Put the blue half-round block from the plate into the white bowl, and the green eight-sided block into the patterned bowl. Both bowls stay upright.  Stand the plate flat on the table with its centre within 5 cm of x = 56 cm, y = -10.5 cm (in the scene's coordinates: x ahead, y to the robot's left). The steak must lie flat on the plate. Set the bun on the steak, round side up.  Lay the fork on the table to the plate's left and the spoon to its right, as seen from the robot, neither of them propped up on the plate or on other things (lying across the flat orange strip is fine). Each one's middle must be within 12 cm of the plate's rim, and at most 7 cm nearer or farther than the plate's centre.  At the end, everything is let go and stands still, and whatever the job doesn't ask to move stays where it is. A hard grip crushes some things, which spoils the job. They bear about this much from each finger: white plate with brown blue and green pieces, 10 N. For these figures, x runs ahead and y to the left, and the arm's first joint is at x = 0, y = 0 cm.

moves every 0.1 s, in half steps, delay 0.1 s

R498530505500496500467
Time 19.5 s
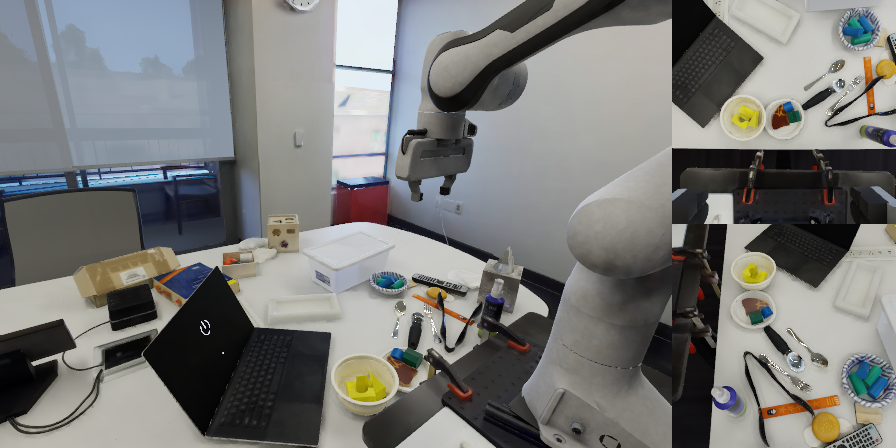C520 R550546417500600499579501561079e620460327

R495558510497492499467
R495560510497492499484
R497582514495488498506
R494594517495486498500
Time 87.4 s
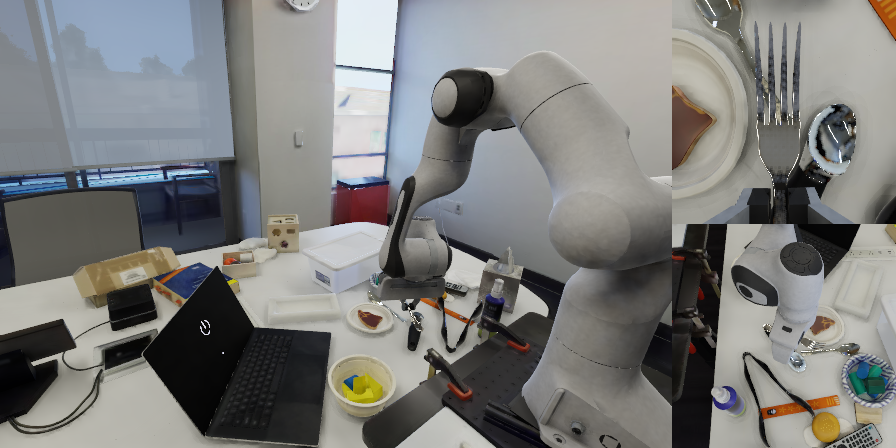C520 R558647467499600501598501518009e571498420

R426478454497472497500
R442478461497478497500
R437478460499478496500
R433478462499476496500
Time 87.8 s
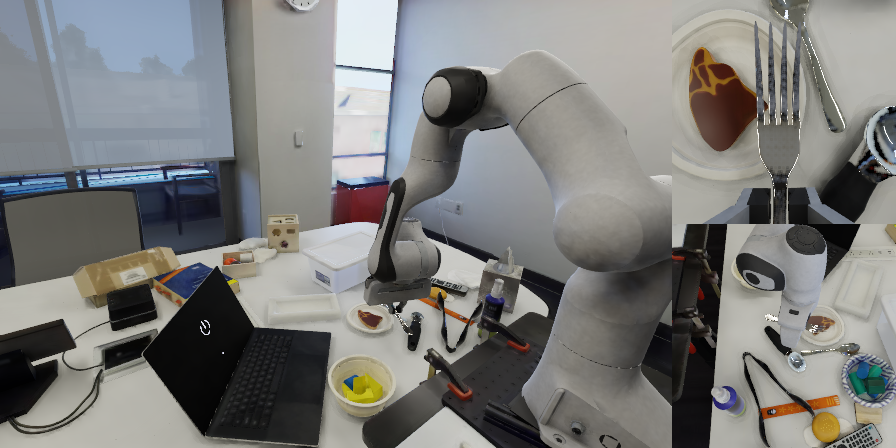C520 R547647462499600501596501529009e565498418

R424478461499472496500
R441478470499478496500
R437480471499478496500
R434480470497478497500
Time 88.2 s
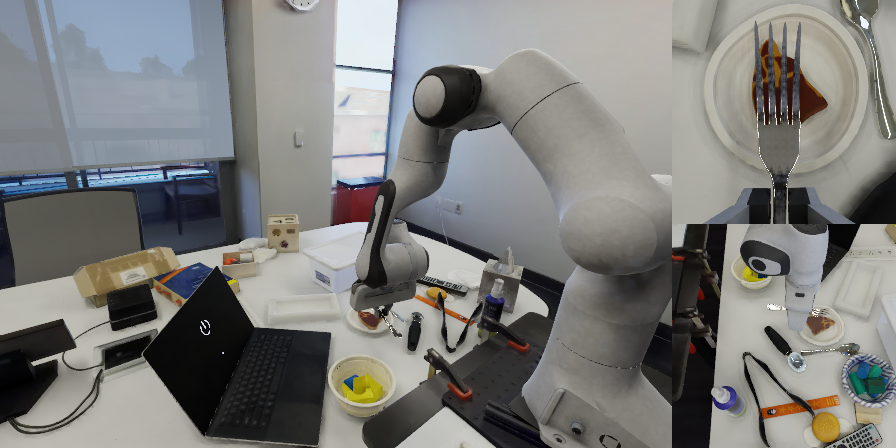C520 R535647457498600501591501542009e559498414

R425482467496474495500
R440484474496480495500
R440500472498480494500
R440516472498478494500
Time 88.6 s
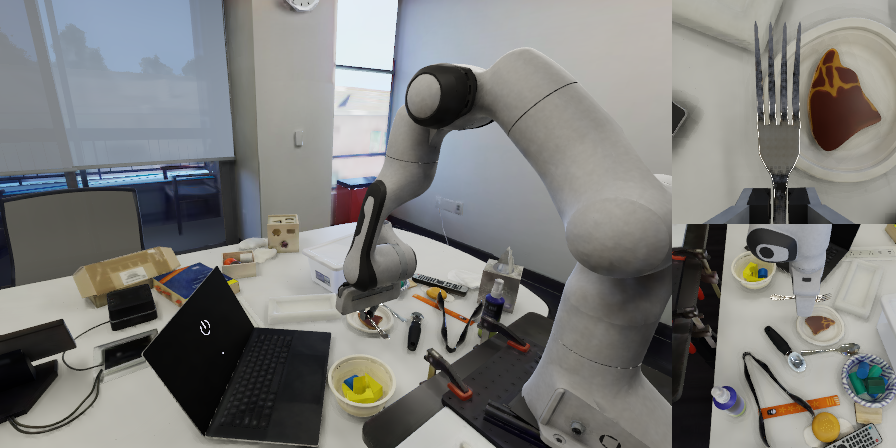C520 R525646454498600501586501551009e555498411

R438530473498476494500
R453530480498482494500
R472544489498490494500
R490550497498494494500
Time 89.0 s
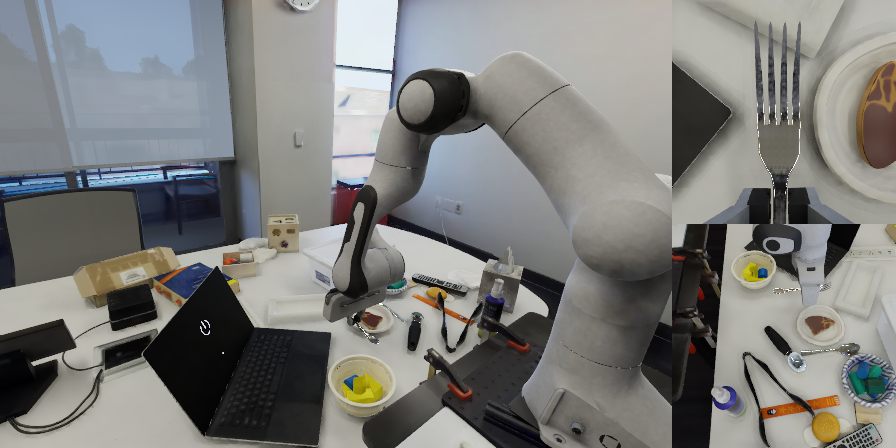C520 R517649450498600501580501559009e550501409

R501552502
R503548503
R501540504
R500532504
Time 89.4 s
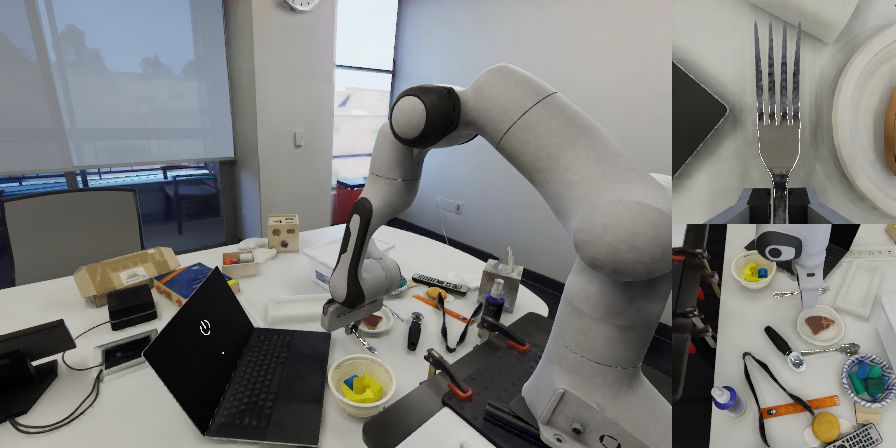C520 R516656449499600499580501560009e548506410

R500520506
R500516506
R500514504
R501516504
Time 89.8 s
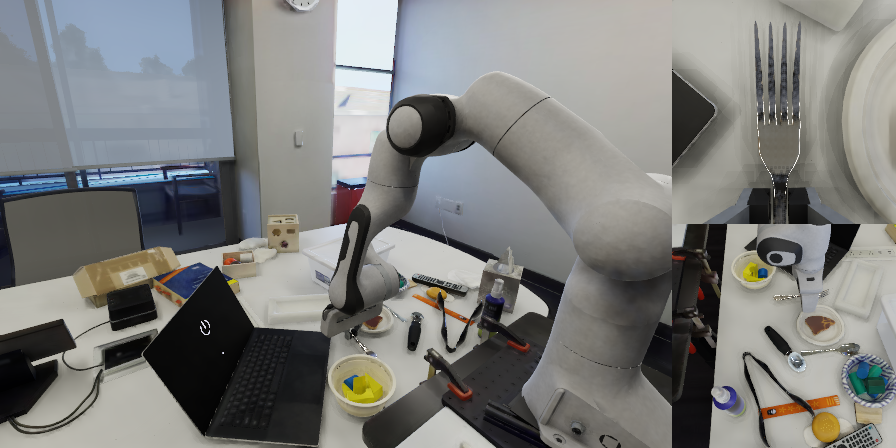C520 R516659449500600499580501560009e547510411

R501520504
R501516504
R501512504
R500506504
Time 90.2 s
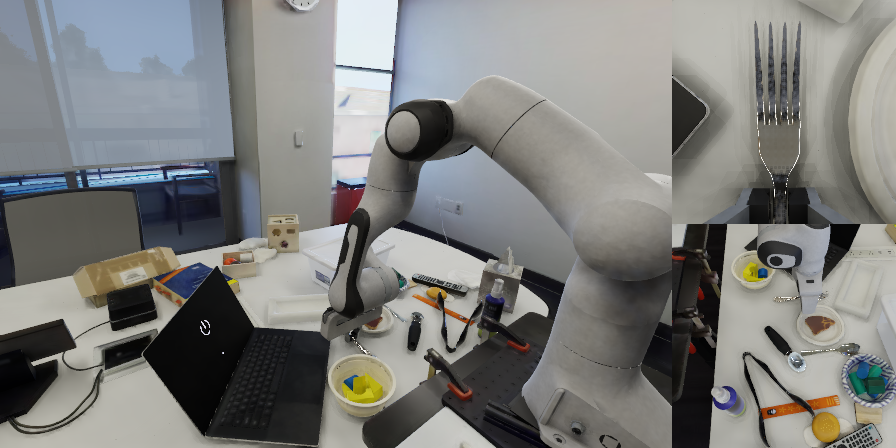C520 R516662449500600499580501560009e547512411

R500502504
hold
hold
hold
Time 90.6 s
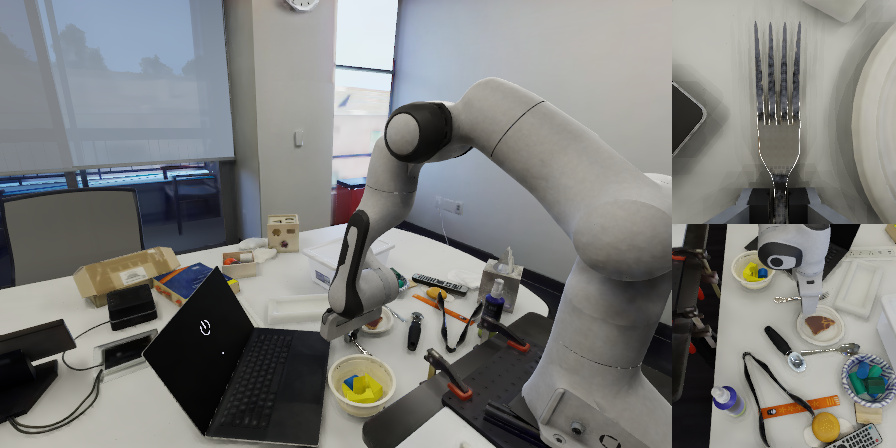C520 R516662449500600499580501560009e546513411

hold
hold
hold
hold
hold
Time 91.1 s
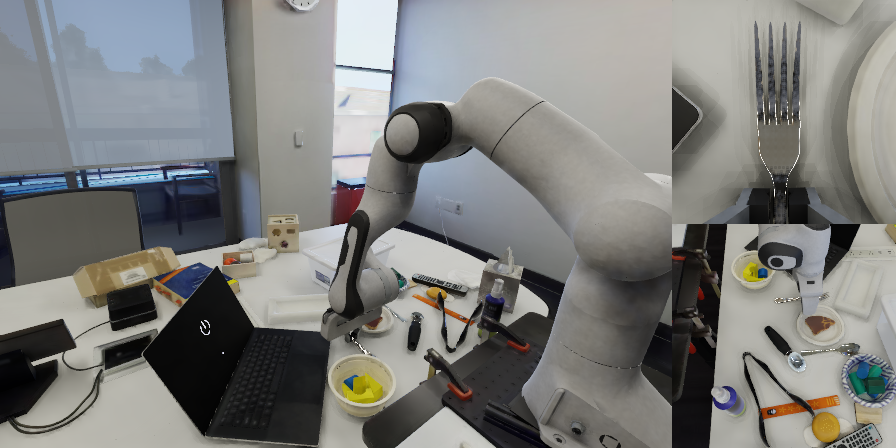C520 R516662450500600500580500561009e546513411

hold
hold
hold
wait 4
R502500499500500500514
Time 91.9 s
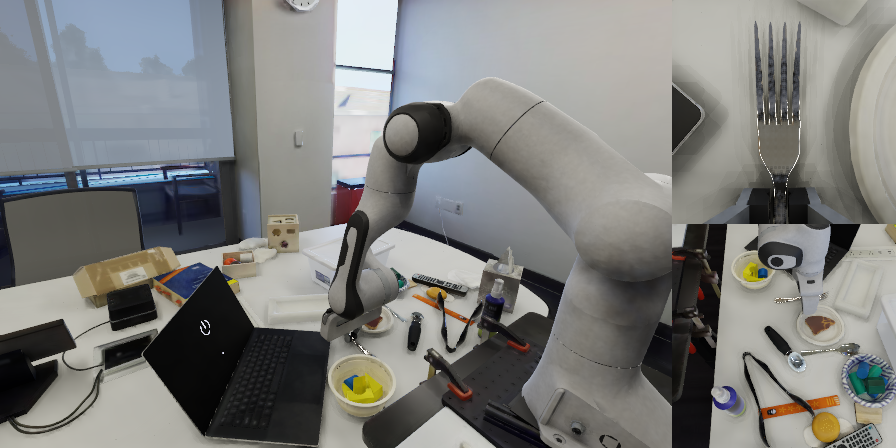C520 R516662450500600500579500561009e546513411

R502500499500500500512
R502500499500500500508
hold
hold
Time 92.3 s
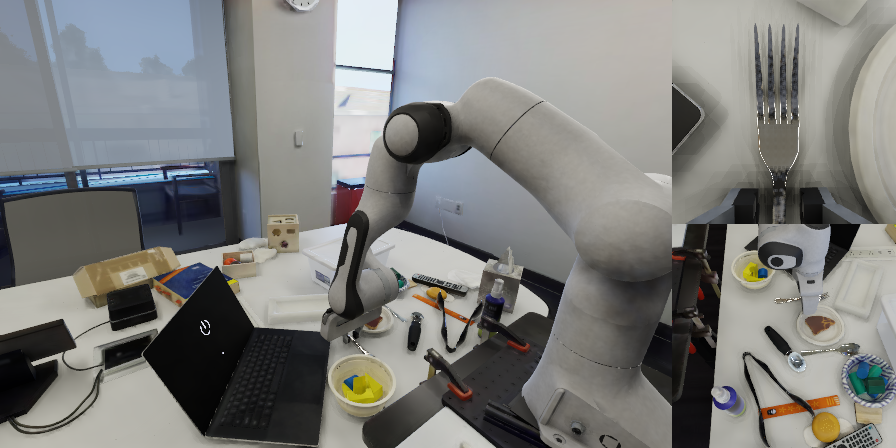C520 R516662450500600500579500561022e546513411

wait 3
R501478497
R503458497
R505412496
R508368493
R535346508498514501500
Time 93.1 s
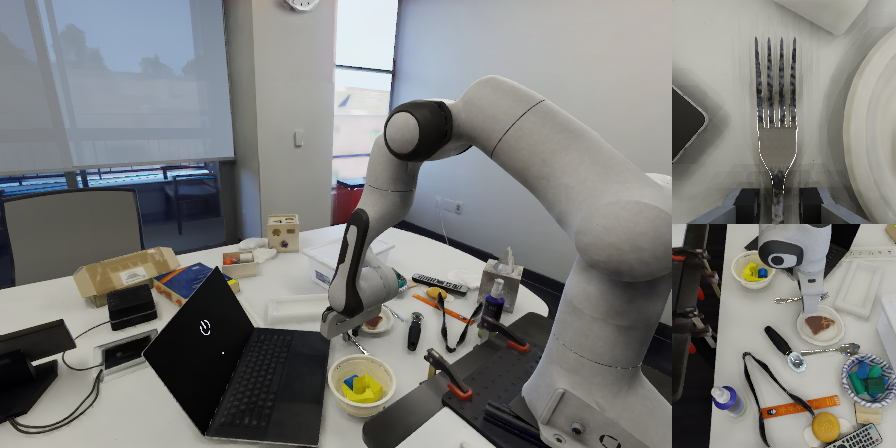C520 R515659451500600501579500561021e547510410

R562338521496524500500
R583374532496536500540
R594416538496542500540
R590454538496542500540
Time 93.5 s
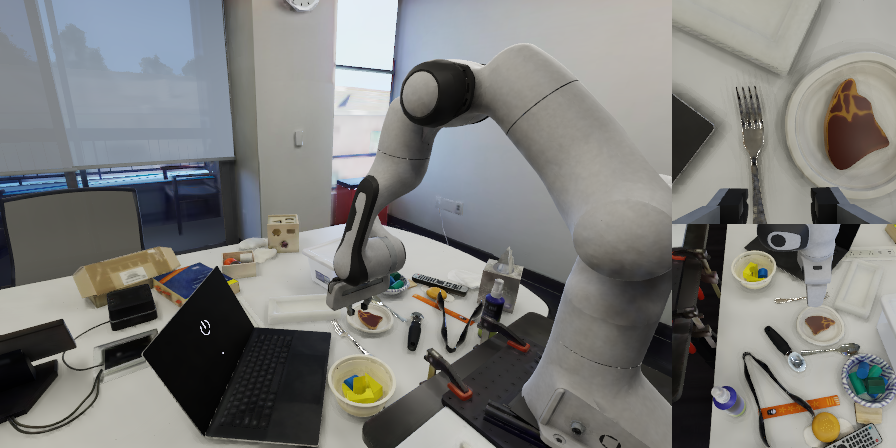C520 R522641457500600502584499554046e552496408

R586480537496544500521
R578490540494544502509
R570490541494544502500
R570490546497544503500
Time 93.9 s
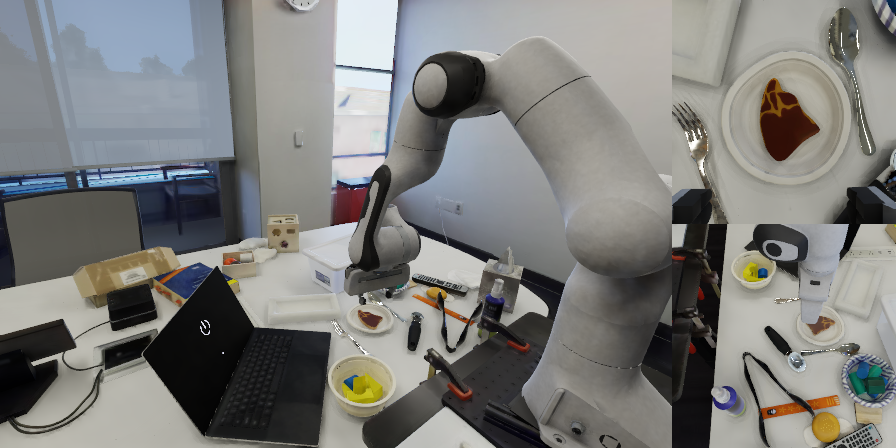C520 R535638465501600501593498537075e559492410

R568490553497544503500
R562492555497544503500
R563494557497544503500
R564496559497544503500
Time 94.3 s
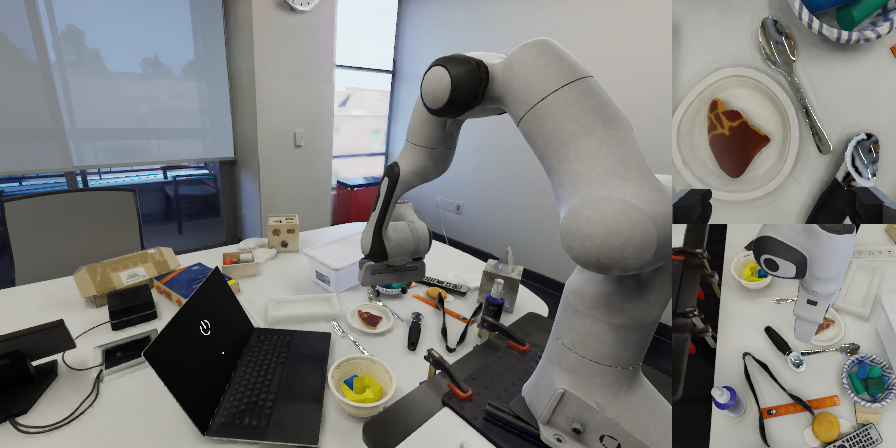C520 R547637473501600501598498519075e564492414

R561500558497542503500
R562504559497544503500
R563506561497544503500
R563508561497544503500
